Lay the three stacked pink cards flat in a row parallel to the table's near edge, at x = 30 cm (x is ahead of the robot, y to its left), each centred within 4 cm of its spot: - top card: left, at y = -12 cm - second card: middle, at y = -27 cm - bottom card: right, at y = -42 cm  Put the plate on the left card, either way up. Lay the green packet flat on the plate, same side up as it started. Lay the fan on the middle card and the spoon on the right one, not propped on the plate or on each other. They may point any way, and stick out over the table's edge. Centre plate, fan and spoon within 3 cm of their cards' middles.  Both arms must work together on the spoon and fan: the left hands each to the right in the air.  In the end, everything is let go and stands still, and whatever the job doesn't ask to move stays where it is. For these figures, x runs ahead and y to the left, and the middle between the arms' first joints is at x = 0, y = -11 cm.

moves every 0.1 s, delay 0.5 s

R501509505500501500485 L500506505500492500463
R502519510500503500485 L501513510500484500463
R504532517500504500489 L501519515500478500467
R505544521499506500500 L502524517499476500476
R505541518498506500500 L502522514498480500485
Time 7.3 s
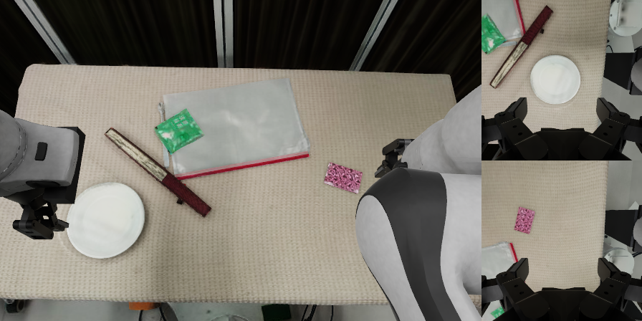C570 R557637285500600500498500400085e552553167 L431638289502600499499499400085e428553171

R506544518498506500500 L503523514498480500494
R507544520498507500500 L503523515499478500500
R507537517499506500500 L503519513499481500500
R507540518498506500500 L503520514499480499500
R507542520499507500500 L503521515499478499500
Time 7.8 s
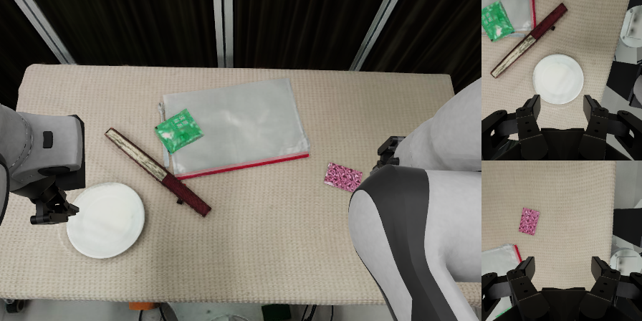C570 R557643290500600502495502400070e552551172 L431641292502600501518500402051e429552174

R506537517499506500500 L502518514500481499500
R506541519498506500500 L502519515499480500500
R506543521498507500500 L503520516499479500500
R505537519499506500500 L503517514499481499500
R506539522499506500500 L503519516499480499500
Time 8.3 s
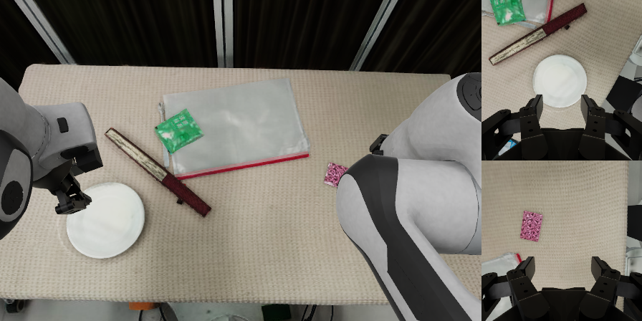C570 R558656296500600501489501401070e553547185 L432648296501600500540500408048e431549181

R506541524499507500500 L503520517499478499500
R505535522499506500500 L503517516499481499500
R505539524498506500500 L503519517499480499500
R505542526498506500500 L503520518499479499500
R505537524498506500500 L503518516499481499500
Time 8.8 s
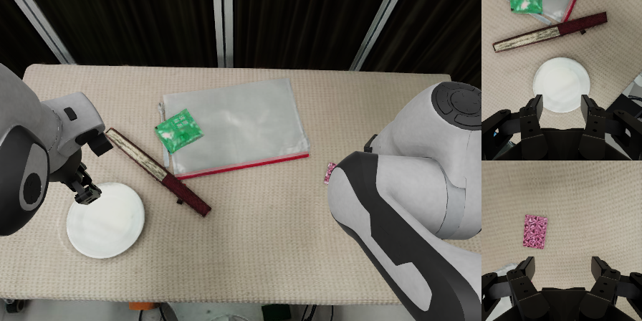C570 R560669302500600501483501402070e554545200 L432653300500600501560500420048e433547188

R506541525498506500500 L503519517499480499500
R506544526499506500500 L504520518499478499500
R505538523499505500500 L504518516500481499500
R506541524499506500500 L504520517499480499500
R506543526499506499500 L503521517499479499500
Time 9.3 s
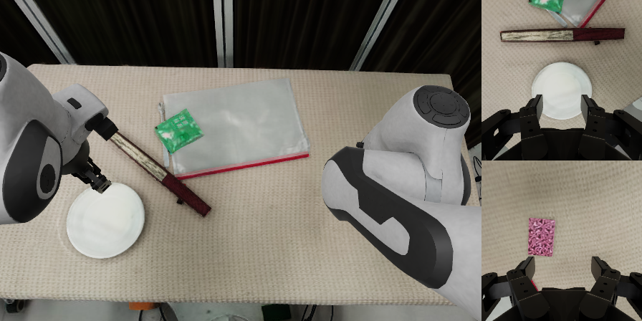C570 R562681308500600501476501403070e555546215 L432658305500600501577501436048e434546196

R506538523499506499500 L503518516499482499500
R505528518499504499500 L503520517496480498500
R505518512 L503522519494477498500
R505510508 L502525521493475497500
R504505506 L503527522492474497500
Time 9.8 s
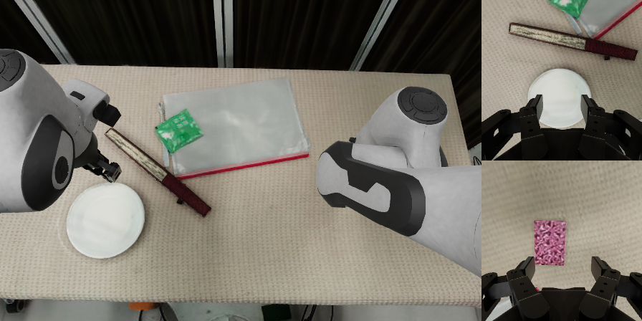C570 R563693315499600500470500404070e556550231 L433664309499600501590501456048e434545204

R504504504 L503528522491473497500
R504504503 L503528522490473497500
R503504502 L504528521490473497500
R502504501 L504527521489473497500
R501502500 L504527520489473497500
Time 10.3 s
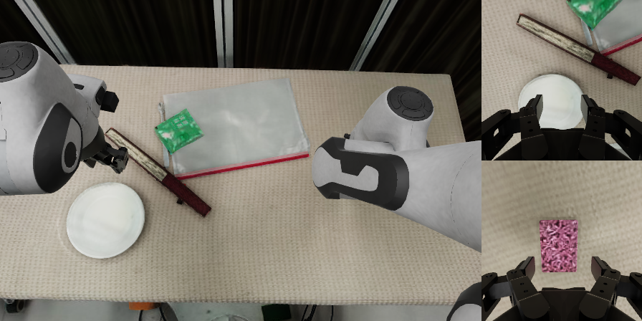C570 R563700319499600500467499406070e557554240 L433669314501600497598498481048e433545214

L504526520489472496500
L504526520490472496500
L504526520490472496500
L504526519490472496500
L504526519489472496500
